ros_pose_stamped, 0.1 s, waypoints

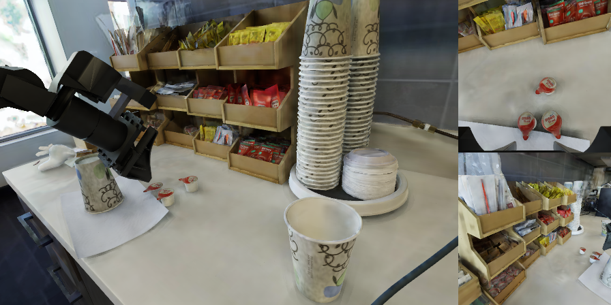R 426 -34 90, 72 9 -69, -8 -97 -22, 46. Camera 206 -502 320, 67 63 -39, 66 -75 -10
pose: {position: {x: 0.4263, y: -0.0344, z: 0.0902}, orientation: {x: -0.916, y: 0.079, z: -0.385, w: 0.084}}
gripper: {position: 0.0463}

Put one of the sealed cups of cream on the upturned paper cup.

pose: {position: {x: 0.4261, y: -0.0343, z: 0.0897}, orientation: {x: -0.917, y: 0.079, z: -0.382, w: 0.087}}
gripper: {position: 0.0470}
